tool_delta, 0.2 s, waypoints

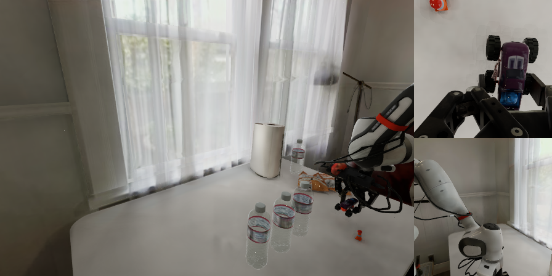R 544 485 665, -1 100 2, -48 -2 88, 55. Camera 536, 0 29 96, 100 1 0

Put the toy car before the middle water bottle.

R501495496501500500460
